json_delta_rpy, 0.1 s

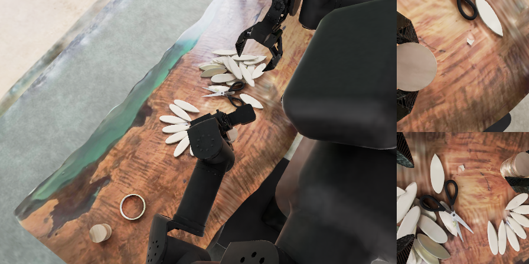R 256 -312 125, 4 42 -91, 100 -9 0, 95. L 198 -64 59, -20 -25 -95, -78 63 0, 56. Camera 156 193 985, 14 -23 -96, -85 -53 0

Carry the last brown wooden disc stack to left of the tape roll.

{"left": {"position": {"x": 2.6, "y": 16.9, "z": -0.7}, "rotation": {"roll": 0.2, "pitch": 0.0, "yaw": 5.1}, "grip": 0.16}}
